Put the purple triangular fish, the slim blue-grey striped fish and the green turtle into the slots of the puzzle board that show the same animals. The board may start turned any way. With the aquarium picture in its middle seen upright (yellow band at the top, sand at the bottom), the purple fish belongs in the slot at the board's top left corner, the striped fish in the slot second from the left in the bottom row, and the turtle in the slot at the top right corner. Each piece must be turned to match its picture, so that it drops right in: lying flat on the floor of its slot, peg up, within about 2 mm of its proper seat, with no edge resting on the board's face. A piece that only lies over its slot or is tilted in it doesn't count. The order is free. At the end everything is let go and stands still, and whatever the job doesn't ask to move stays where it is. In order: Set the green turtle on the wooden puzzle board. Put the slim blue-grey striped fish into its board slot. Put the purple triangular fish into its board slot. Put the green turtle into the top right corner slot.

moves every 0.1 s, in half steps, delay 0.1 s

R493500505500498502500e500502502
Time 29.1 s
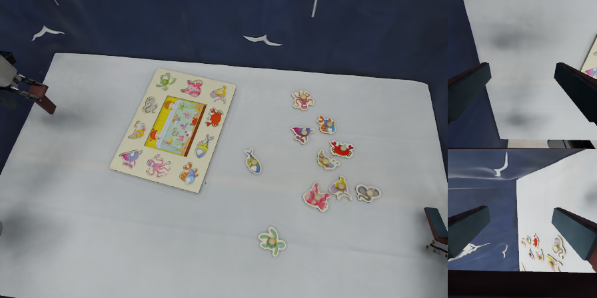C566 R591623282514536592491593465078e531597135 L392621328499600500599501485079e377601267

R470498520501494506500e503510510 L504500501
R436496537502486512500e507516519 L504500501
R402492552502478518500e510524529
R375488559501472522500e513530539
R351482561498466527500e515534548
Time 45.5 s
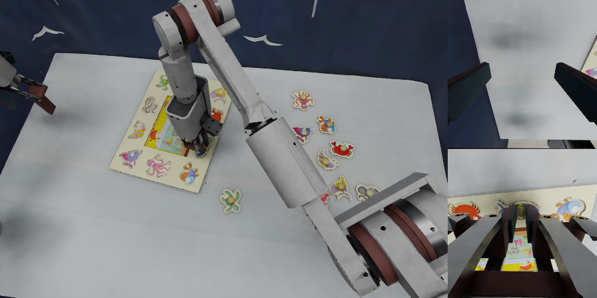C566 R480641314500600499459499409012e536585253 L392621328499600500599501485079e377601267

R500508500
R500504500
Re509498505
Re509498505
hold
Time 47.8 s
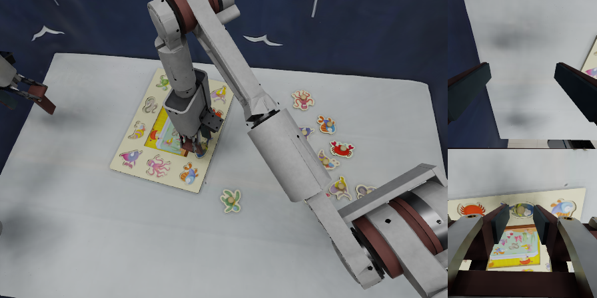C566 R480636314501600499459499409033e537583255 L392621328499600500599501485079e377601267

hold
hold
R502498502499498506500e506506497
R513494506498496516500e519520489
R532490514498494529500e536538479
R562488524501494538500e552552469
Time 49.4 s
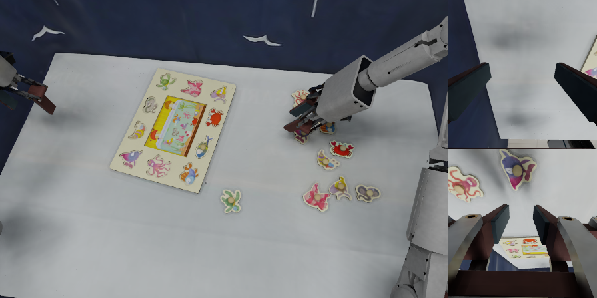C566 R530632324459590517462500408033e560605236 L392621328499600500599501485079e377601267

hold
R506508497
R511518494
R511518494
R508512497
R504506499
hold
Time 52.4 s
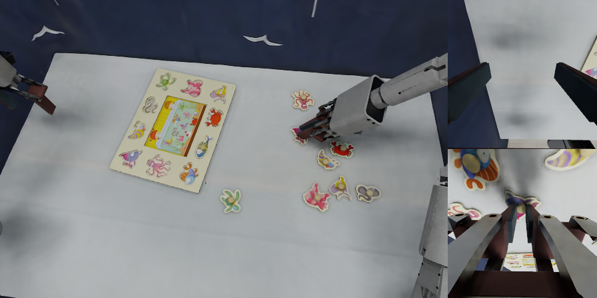C566 R537639322459590516462500408012e562607232 L392621328499600500599501485079e377601267

R451468493500496500490
R419476487500492502490
R399482483500494502490
R390486479500492502490
R390490479502492500490
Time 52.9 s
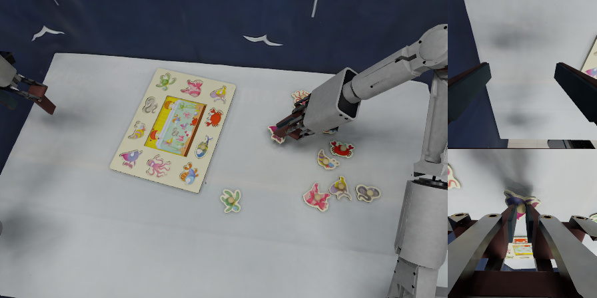C566 R515634318457589514467500406012e554606232 L392621328499600500599501485079e377601267

R392492478500492500490e465498495
R390492479500492502490e474496500
R397496482500492500490
R392496480500492500490
R390494479500492502490
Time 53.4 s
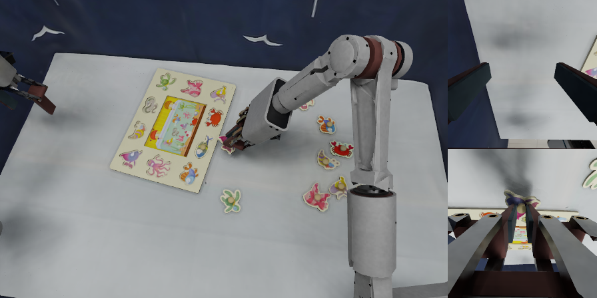C566 R490633313456589512473499404012e544604231 L392621328499600500599501485079e377601267

R390494479500492502490e479490509
R390496479500492500490e488488518
R399500481502490498490
R394498480500490500490
R390498481500492502490
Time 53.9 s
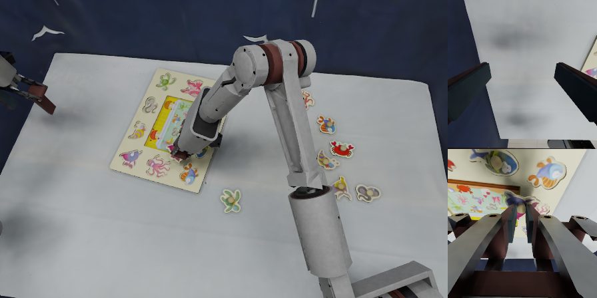C566 R459632307455589508480499402012e535600234 L392621328499600500599501485079e377601267

R390500481500492502490e479476525
R390502481500492500490e484472534
R418506491502492498490
R430506489500494500490
R462512499
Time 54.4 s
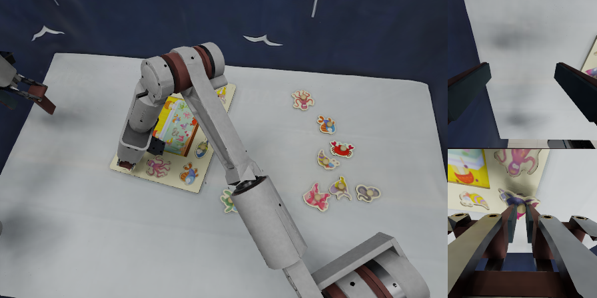C566 R436633304454588506486499401012e529594239 L392621328499600500599501485079e377601267

R491520509
R501516508e530498524
R503508504e536496529
R509506507
R502502502
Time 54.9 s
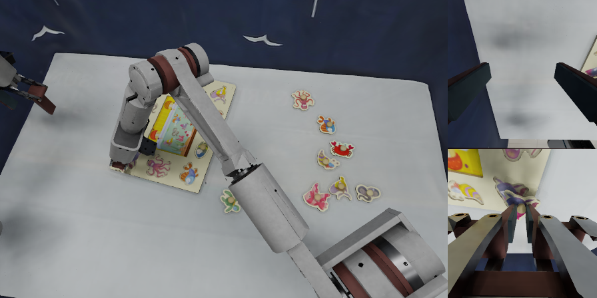C566 R435636305454588506486499401012e532592243 L392621328499600500599501485079e377601267

hold
hold
R505506509
R509510519
R508512515
R505510507e525496519
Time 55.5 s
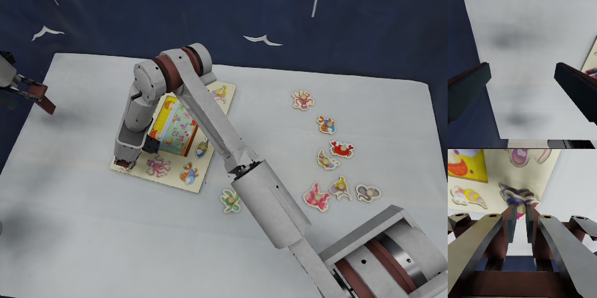C566 R437638307454589506486499401012e533592244 L392621328499600500599501485079e377601267

R505506503e527494523
R507506507
R503502504
hold
hold
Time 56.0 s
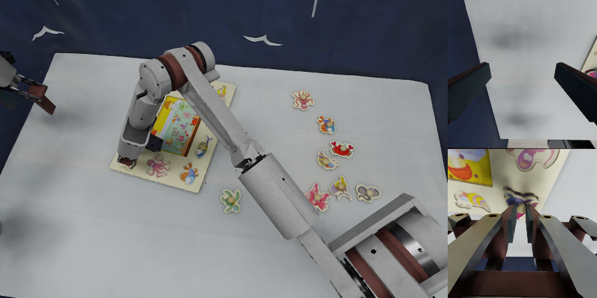C566 R437639309454588506486499401012e537591247 L392621328499600500599501485079e377601267

hold
R502504502
R505508503
R503506504
R502504502e516496514
R502504500e520496515
R505508503
R500506500
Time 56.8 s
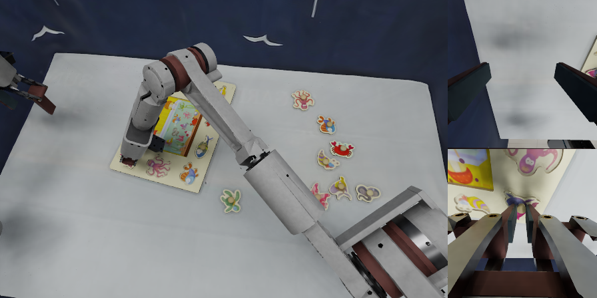C566 R438640309454588506486499401012e539591249 L392621328499600500599501485079e377601267

R500508500
R500504500
Re509498507
Re509498507
hold
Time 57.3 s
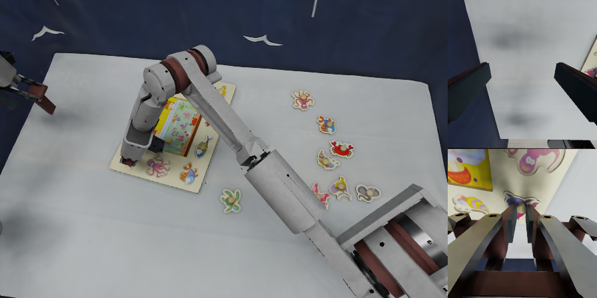C566 R437641309453588506486499401012e540591249 L392621328499600500599501485079e377601267

hold
hold
R500500500500500500515
R500500500500500500515
R500502500500500500513
hold
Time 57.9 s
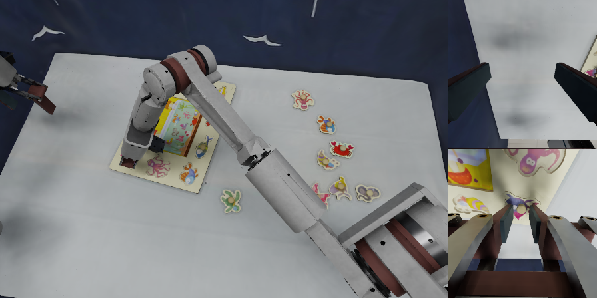C566 R437641309453588506486499401025e540590250 L392621328499600500599501485079e377601267

hold
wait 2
R500486500
R500472500
R525466507500508498509 L512500496500508500460
R550464513499514494509 L525502491500516500460
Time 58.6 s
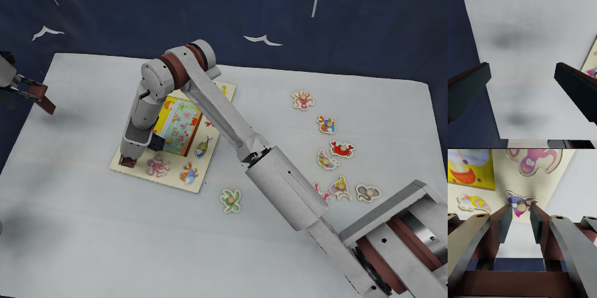C566 R439637309455589506484499401028e542590251 L393621328498600500599502483070e378601267

R580472523498524488506 L546504482500532500464
R599478527498530486500 L565504475500544500483
R607484528496532486500 L585506468500554500500
R607486530496532486500 L596508463500562500500
R607486528494532487500e513512490 L600508460500566500500
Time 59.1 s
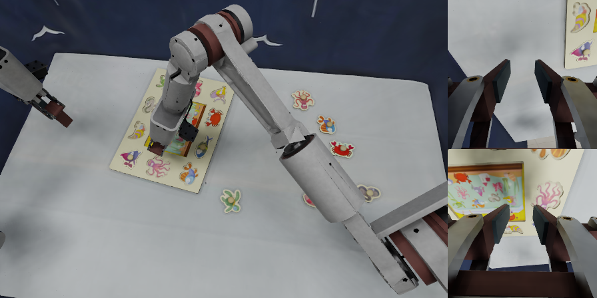C566 R468631317471595514456500410033e551591253 L414622320499600501579501438034e382602267

R607486528494532487500e502514486 L600508462500566500500e534502501
R602488522491532491500 L600508462498564500500e539498505
R602488524490532489500 L602508460498564500500
R609488528490534489500e504500499 L600508460500564500500
R607488528492532489500e494500497 L600508460500564500500
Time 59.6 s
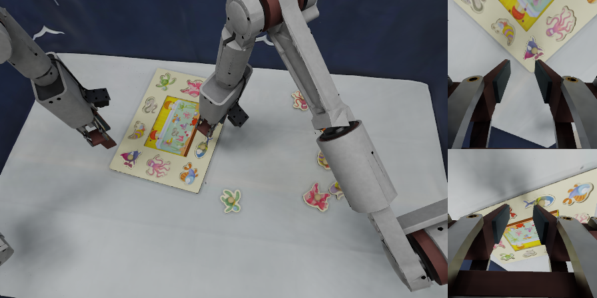C566 R497628324486598514430500428033e555590254 L440625309500600500528500404034e390600269

R600490525491532491500 L596508463500564502500
R598488523489532493500 L596508463500564502500
R607488528489532491500e508484515 L600508462500564500500
R606490526487532492500e500482516 L600508462500564500500
R586492521489528495500 L598510462500562500500
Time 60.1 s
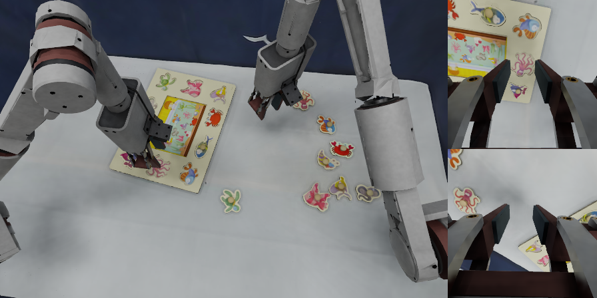C566 R524626330497600505413500451033e557588256 L467627299499600500468500405034e401595274

R573492518492524497500 L598510462500562500500
R554494513494516497500 L598512461500564500500
R536496509496512499500e484490504 L598514461502562500500e570480497
R517498504498506500500e471496498 L580514467502548502500e563490485
L564516469500536500500
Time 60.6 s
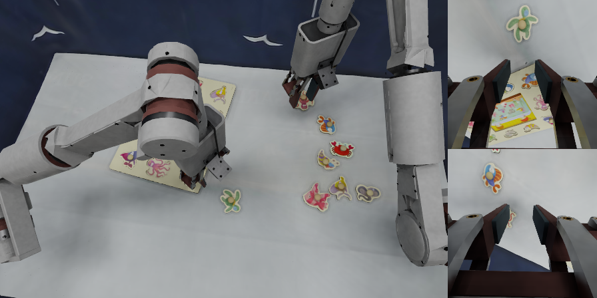C566 R535624333499600501407500462033e556585259 L491631290500600501424500435034e413591275

L538520481500520500500
L515524488500506500500
Re467498494 L505518493e512520472
Re458498492 L501512496e514520470
R492500497 L505506493
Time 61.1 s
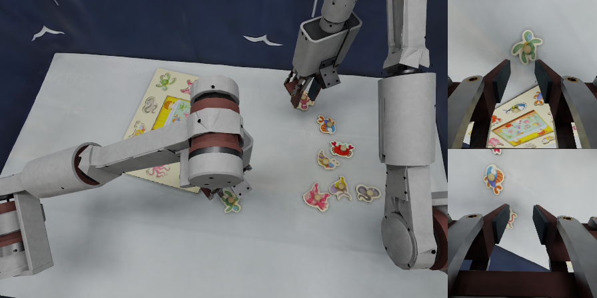C566 R534625332499600500407499462033e552585258 L495635288500600501420501440034e418591272

hold
R504502501
hold
hold
hold
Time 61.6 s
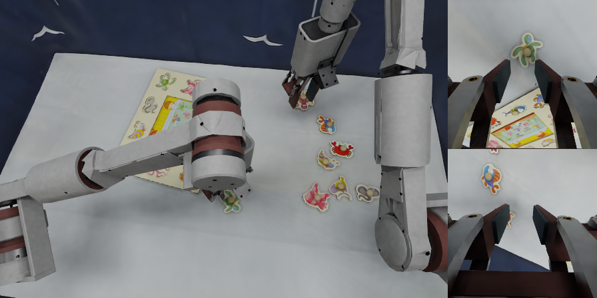C566 R535625333499600500407499462033e551585257 L495635287500600501420501439034e418592271

hold
hold
hold
hold
L501510494500500502494
L502518488500500502494
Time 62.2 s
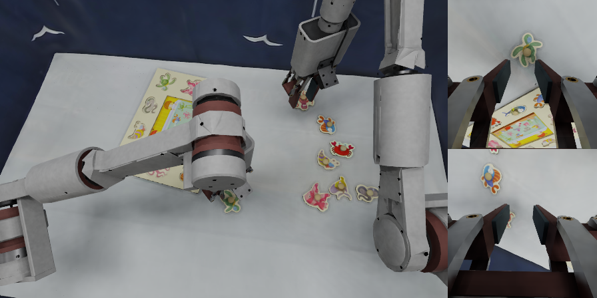C566 R535625333499600500407499462033e550585257 L495636287499600501420500439033e419593269

L504524481500500500495
L504526481e506524467
L502524486e508522467
L504520487
L501514496
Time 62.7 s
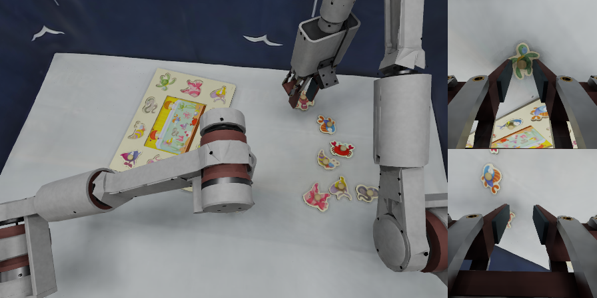C566 R535625333499600500407499462033e550585257 L496642283499600501421500439029e419597264

L500510500
L500504500500500500471e506508485
L500502498500500500471e508508485
L501500496498500500483
L500500500500500500489
